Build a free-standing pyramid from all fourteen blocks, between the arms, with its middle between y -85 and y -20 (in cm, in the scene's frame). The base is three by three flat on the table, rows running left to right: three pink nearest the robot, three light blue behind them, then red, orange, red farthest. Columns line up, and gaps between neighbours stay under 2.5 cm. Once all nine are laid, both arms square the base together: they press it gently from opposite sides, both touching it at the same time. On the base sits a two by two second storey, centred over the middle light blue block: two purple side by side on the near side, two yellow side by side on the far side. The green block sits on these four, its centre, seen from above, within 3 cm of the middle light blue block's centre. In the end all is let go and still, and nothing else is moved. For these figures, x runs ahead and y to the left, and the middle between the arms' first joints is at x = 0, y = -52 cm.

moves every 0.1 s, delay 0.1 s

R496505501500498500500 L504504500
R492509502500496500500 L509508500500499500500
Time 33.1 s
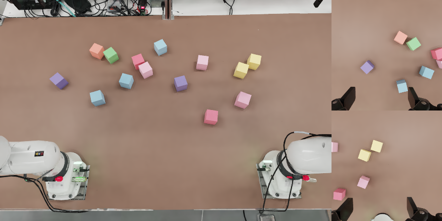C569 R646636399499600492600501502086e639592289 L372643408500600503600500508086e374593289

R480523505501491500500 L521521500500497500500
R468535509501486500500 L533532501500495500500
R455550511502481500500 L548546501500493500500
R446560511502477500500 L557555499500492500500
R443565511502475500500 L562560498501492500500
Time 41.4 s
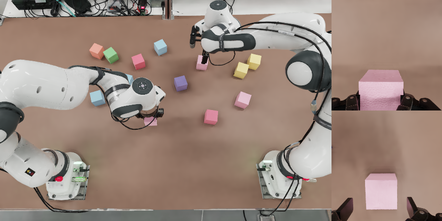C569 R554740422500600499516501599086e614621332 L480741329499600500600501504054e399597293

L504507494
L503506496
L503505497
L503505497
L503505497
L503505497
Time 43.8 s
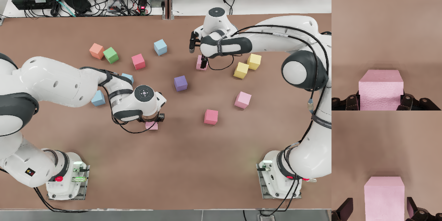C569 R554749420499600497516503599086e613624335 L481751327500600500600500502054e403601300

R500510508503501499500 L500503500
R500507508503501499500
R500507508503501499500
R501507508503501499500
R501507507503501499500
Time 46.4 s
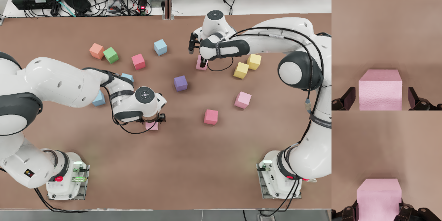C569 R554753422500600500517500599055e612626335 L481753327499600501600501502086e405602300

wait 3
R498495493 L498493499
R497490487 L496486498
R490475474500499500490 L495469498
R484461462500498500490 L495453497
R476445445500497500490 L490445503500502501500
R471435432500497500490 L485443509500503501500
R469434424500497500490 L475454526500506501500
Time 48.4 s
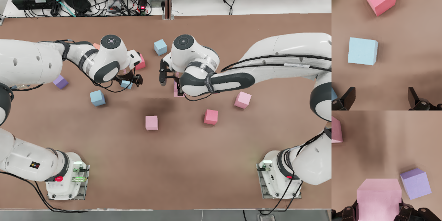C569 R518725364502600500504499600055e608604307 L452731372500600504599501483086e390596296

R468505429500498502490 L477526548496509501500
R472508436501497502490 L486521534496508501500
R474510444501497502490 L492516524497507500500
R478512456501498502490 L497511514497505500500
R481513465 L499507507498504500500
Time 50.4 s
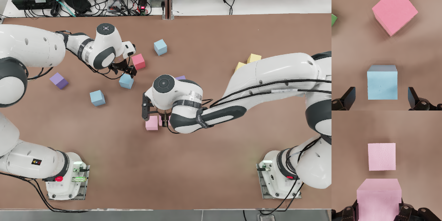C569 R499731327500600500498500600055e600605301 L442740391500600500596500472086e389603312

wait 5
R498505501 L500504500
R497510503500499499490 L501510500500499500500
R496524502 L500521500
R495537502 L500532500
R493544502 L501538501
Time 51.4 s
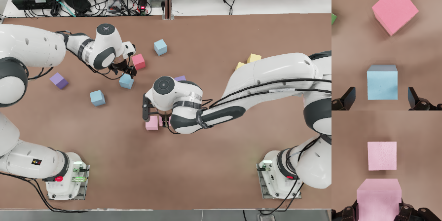C569 R499734327500600501497499600055e599606302 L442741391500600500596500472086e389604313

R492547502 L501539503
R491541503 L500533502
R490533503 L500524501
R491522503 L501515501
R493514503 L502509502502498501500
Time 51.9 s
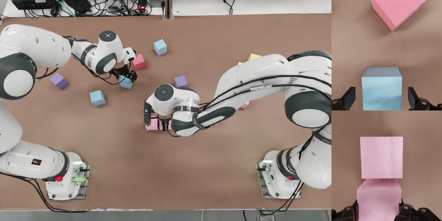C569 R499749326500600499497501600055e593613307 L442751390501600498596499471086e390607318

R494507503 L502506502502498501500
R495502504 L502506503502498501500
R495500504 L501506503502498501500
R495500504 L501506503502498501500
R495501504 L502505503
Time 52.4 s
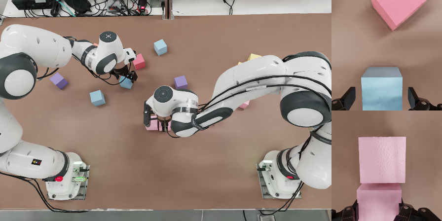C569 R498752326500600498497501600055e592615308 L441752390500600498596499472086e391608319

R496501504 L502505502
R496501504 L501504501
R498501502 L500502501
hold
hold
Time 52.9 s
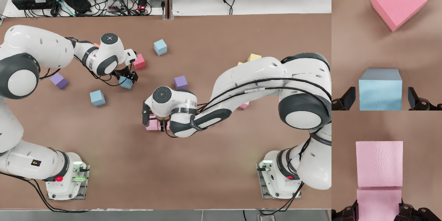C569 R497752327500600500497500600055e591615307 L442753390500600499596500473086e392608319

hold
hold
hold
hold
hold
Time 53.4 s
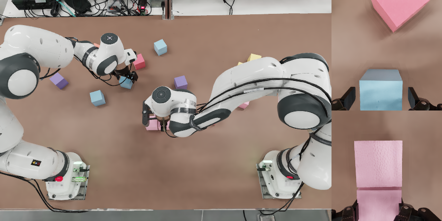C569 R497752327500600500497500600055e590615307 L442753391500600500596500473086e392608319

hold
R500499500500500500531 L500499500500500500460
R500499500500500500531 L500499500500500500460
R500499500500500500531 L500499499500500500460
R500499499500500500524 L500499499500500500460
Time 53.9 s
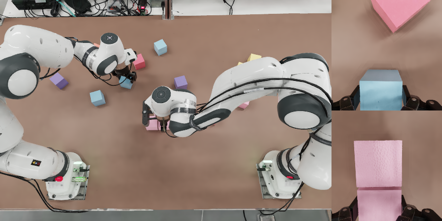C569 R497752327501600500497500600068e590615307 L442753391500600500596500473061e392608319

R500500499500500500512 L500500499500500500460
L500500499500500500460
L500500499500500500460
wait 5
R502493498
R505487498
R505470498 L502494494
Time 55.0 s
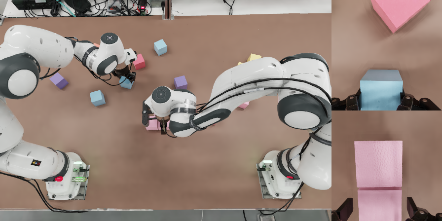C569 R497752327501600500497500600086e591615307 L442753391500600500596500473055e392608319

R505453500 L505488489
R510445502 L515470480500497500490
R516443504498502500500 L524454471500496500490
R534455509498504501500 L536439460500494501490
R550468513497505501500 L545431452499492501490
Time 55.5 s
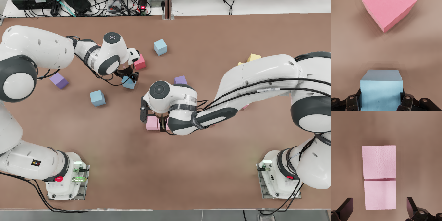C569 R497738328501600502499498600086e596609303 L448747388500600501597500475055e392606315

R572483517497506501500 L551435445499491500490
R586491519497507501500 L554443443499490500490
R593494521498508502500 L554461443498490499490
R596494521499509503500 L553475444498490499490
R597493521500509503500 L553492446497490499490
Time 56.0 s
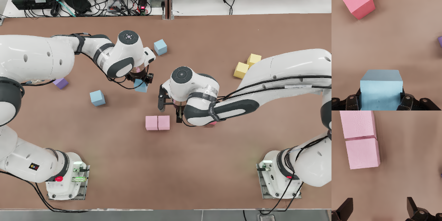C569 R521734337503600499508500600086e609600298 L470727370499600503599501486055e394599301

R596492521501510503500 L553502448497490499490
R596492522502510503500 L550510455497491500490
R594492523502510503500 L548516461497492500490
R594493522502510504500 L542519471497494500490
R592493522502510504500 L537520479497495500490
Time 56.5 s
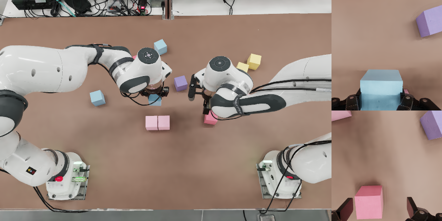C569 R554734347504600498521501598086e622593288 L488727351500600502600500498055e399599297

R592497522502510504500 L529516488498496500490
R591499521502510504500 L522512494499497500490
R585505519502509504500 L516507499
R578509517502509504500 L511504502
R565511513502507504500 L508502503
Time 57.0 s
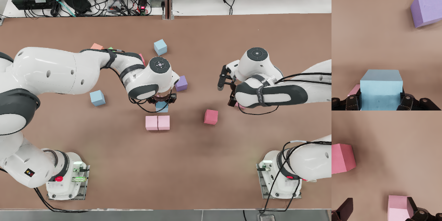C569 R585735356504600498532501595086e630591281 L495732345499600501600501502055e404602300

R554511510502506504500 L507501503
R539508507502504503500 L507502503
R527505505502502503500 L506502502
R516503503502501502500 L504503502
R509501502503500502500 L502502501
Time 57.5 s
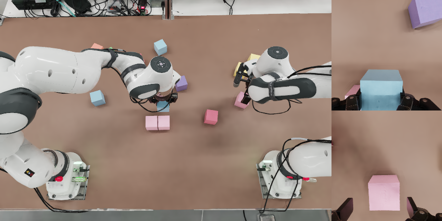C569 R605739360502600497540501592086e633591282 L496732346500600501600500502055e405603301

R506501501503499502500
R506501501502499502500
R506501501
R506500501 L499498500
R505500501 L498498500
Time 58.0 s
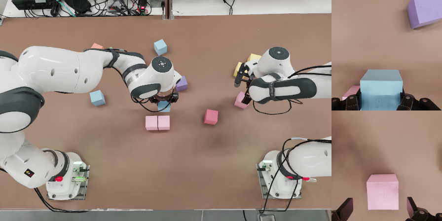C569 R605739360502600498540501592086e633591282 L497733346500600500600500503055e406603302

R504499500 L498499500
R501499499 L498499499
R499498499 L498499499
R499497499 L498499499
R499497499 L498499499
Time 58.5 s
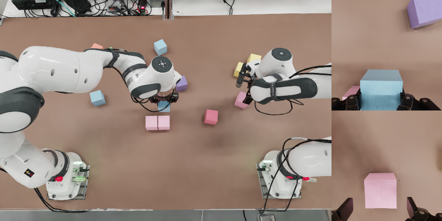C569 R607740360501600499539500592086e633591282 L497733346500600500600500503055e406603302

R499497499 L498499499
R499498499 L498499499
R499498499 L498499500
L499499500
hold
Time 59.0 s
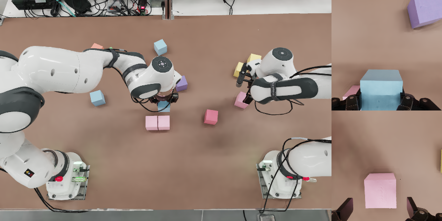C569 R607739361500600500540500592086e634591282 L497733346499600500600501502055e406603302

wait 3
R498506500 L500504502
R498511502 L502509503
R498523502 L502523502
R497534503 L503537500
R497540504 L505547497
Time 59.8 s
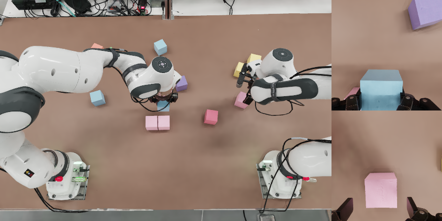C569 R607739360500600500540500592086e634591281 L496733347499600501600501502055e406603302

R497542504 L507553495
R498536503 L507549493498498498490
R499529502 L507542493499498498490
R499520504 L505530494499498498490
R499513505 L504521495500498498490
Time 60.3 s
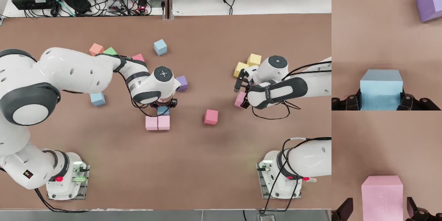C569 R607750359499600499540501592086e631593292 L496748345497600500600503501055e411609308

R499509506 L504513496500498498490
R499508507 L504509497500498497490
R499508507 L504508498500498497490
R499508507 L503508498500498497490
R499508506 L503508498500498498490
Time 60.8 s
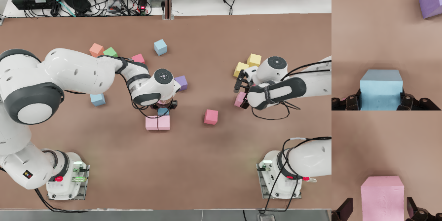C569 R607750359499600499540501592086e631593293 L496751345497600500600503500055e412610309

R499508505 L503508498
R500506504 L502507498
R500503503 L502506498
L501504499
hold
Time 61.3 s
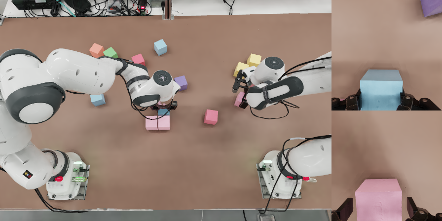C569 R606753360500600499540501592086e630594297 L497753344499600500600501502055e413611309

R500497499
R500497498
R500497498
R500497498
R500497498
R500497498
R501497498
R501497498
R501498498
R501498498501500500460 L500499501500500500532
R501498498500500500460 L500499501500500500532
R501499498500500500460 L500499501500500500532
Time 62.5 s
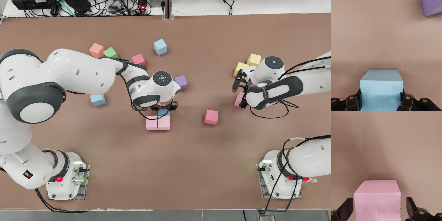C569 R606753361500600499540500592078e630594297 L497753344499600500600501502059e413611309

R501499498500500500460 L500499501500500500523
R501500498500500500460 L500499501500500500510
R501501499500500500460
R500501499500500500460
hold
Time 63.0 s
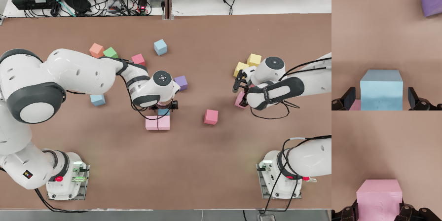C569 R606752360500600500540500592057e630594296 L497753344499600500600501502086e413611309

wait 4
R496496497 L498493498
R492491494500498500490 L496486497
R478476490500497500490 L496469497
R466462486500495500490 L496453496
R448448482500494500490 L494446495
R433439479500493501490 L493444495
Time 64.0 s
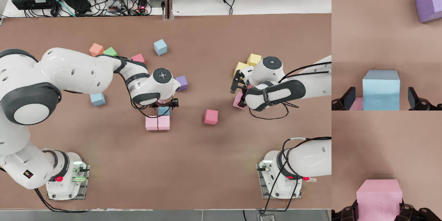C569 R603749358501600500537500593057e630593292 L497749345500600501600500503086e411609308

R422439477500492501490 L481456497498500500500
R417443475499491502490 L470469499497499500500
R416456474498491502490 L447484502497497500500
R416467473497491503490 L427494503497496500500
R415481472496491503490 L412498504497494500500
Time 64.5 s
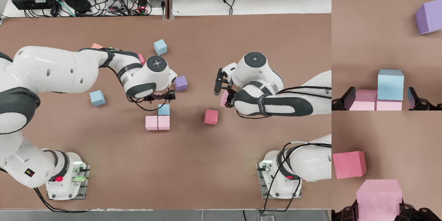C569 R576728350503600503524496597057e631590273 L490733349499600502600501507086e402601300

R415490471495491502490 L406497506499493499500
R413501469494491502490 L403496508500493498500
R411509470493490501490 L403494508501493498500
R411517471493490501490 L404494507501493498500
R412522473494490500490 L406494507501493498500
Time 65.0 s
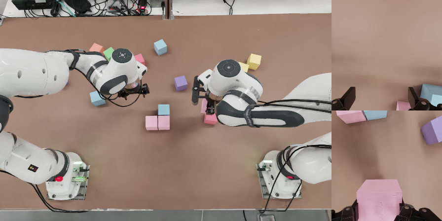C569 R549723339501600505512495599057e627591275 L457734356497600499599503517086e391595291

R418525476494491500490 L408498507501493497500
R423526478494492500490 L410501508501493497500
R435525483495493500490 L416507507501493497500
R444523486495494500490 L422511506501494497500
R457519490496496499490 L436513504501495497500
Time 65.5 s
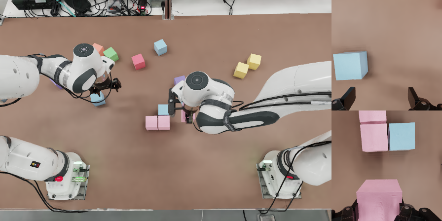C569 R525728330500600503501497600057e616595288 L422735362497600499596503527086e382592283

R466515492496497499490 L447513502501496497500
R476511495497498499490 L464510500501498498500
R483508497497499499490 L476507499
R488507498 L489504497
R490506498 L495503497
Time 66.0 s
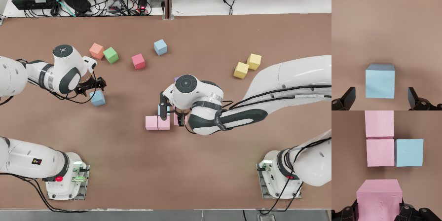C569 R517731328500600502498498600057e610598294 L404739364498600500594502533086e379592284

R490507497 L498502497
R490507497 L498502497
R491507498 L498502497
R493506500 L498502497
R496504501 L498502496
